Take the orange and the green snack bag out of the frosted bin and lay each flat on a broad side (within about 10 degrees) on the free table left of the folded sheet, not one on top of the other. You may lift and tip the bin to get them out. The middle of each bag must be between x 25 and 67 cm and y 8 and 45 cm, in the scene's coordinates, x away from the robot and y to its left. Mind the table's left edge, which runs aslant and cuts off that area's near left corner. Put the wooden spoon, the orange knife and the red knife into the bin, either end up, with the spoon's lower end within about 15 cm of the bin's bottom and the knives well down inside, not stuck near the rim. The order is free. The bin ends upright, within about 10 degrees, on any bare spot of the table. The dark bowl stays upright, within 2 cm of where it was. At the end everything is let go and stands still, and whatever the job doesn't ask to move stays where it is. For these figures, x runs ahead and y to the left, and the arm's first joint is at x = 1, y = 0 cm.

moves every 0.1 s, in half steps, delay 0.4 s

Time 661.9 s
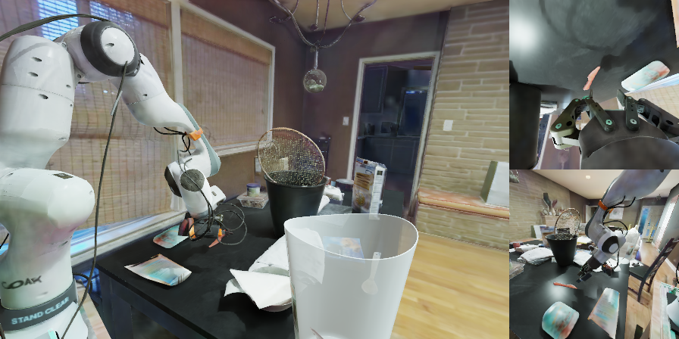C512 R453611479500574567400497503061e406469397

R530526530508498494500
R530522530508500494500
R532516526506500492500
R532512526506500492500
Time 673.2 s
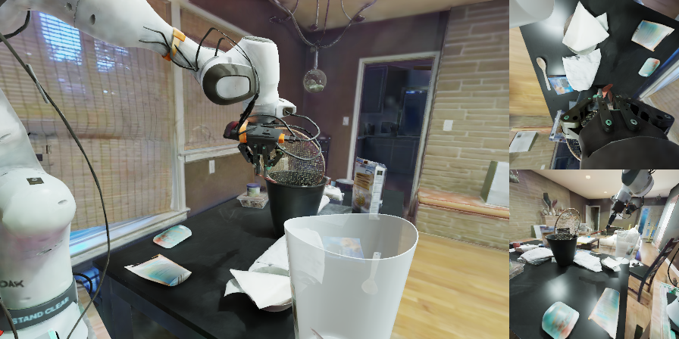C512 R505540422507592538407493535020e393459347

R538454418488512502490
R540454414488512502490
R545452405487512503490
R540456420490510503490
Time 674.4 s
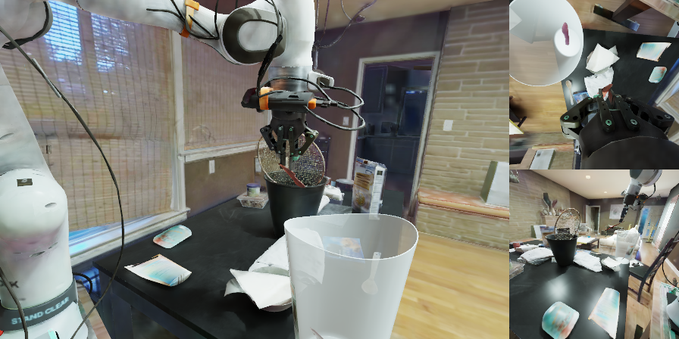C512 R518530392506597522413494550020e397459350

R537454414488510502490
R538452411487510503490
R542450400485510504490
R535454414488508502490
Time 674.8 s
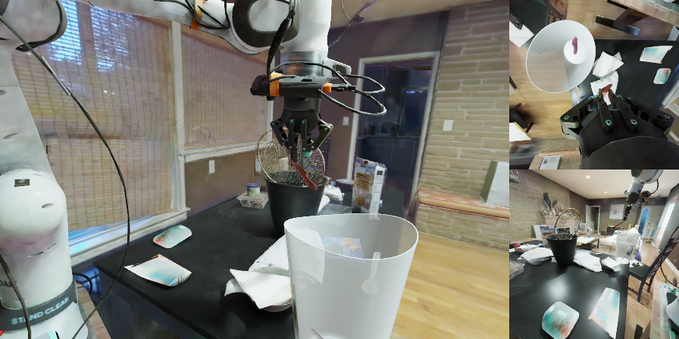C512 R523525380505599516417495555020e401459353

R538460411485508504490
R538466405484508506490
R538470408484508506490
R536498412478508508490
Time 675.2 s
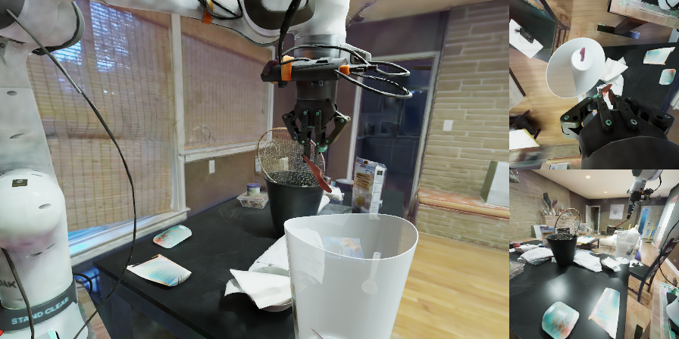C512 R527522372504599511420496560020e405459356

R534524419472510510490
R524526438476506509490
R519542451478508511490
R513550460478510511490
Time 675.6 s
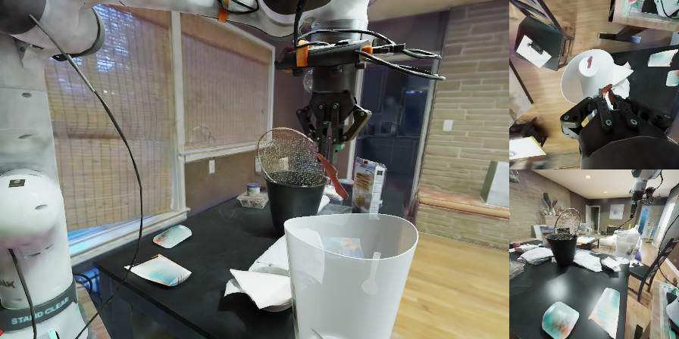C512 R532521361501600504424498565020e411461360

R510560463475510511490
R510542468481508505490
R508548472483508504490
R508554475483508504490
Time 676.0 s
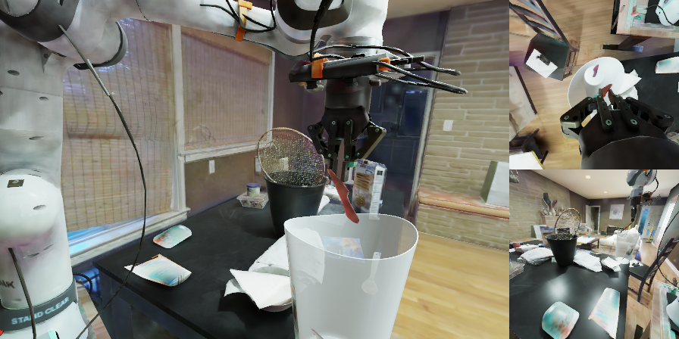C512 R535529355495600492426502567020e419463365

R505566475481508505490
R505552478484506503490
R505558478487506503490
R504562476490504501490
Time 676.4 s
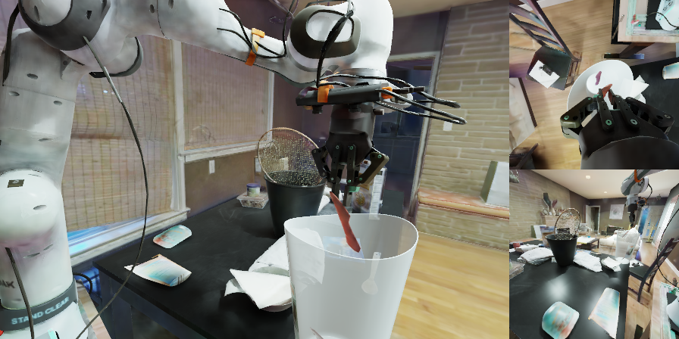C512 R536539353488598482428504569020e424466369

R502570475490504501490
R501550476493504501490
R498554478494504499490
R498558478494502499490e512506495
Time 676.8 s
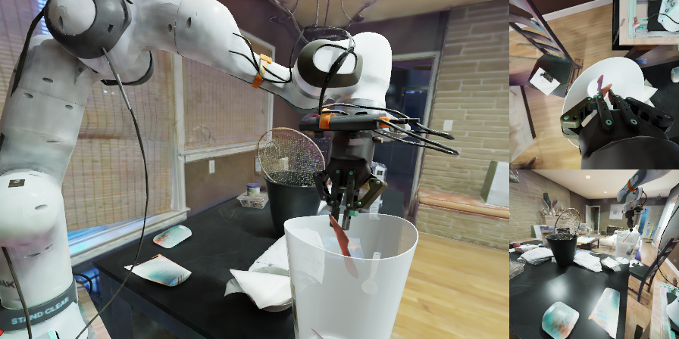C512 R536551352483595474429507571020e429469373

R496570480e513508494
R497554481499502498490
R497558481499502498490
R500562482499502498490
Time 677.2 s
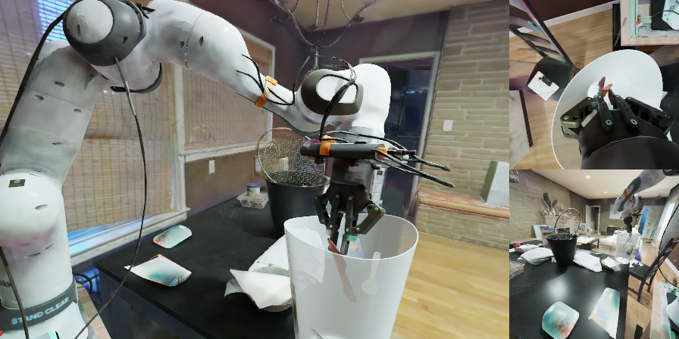C512 R536563351480593469430508571020e433472377

R502564483
R500564484
R501556486503502497490
R501544489505504496490
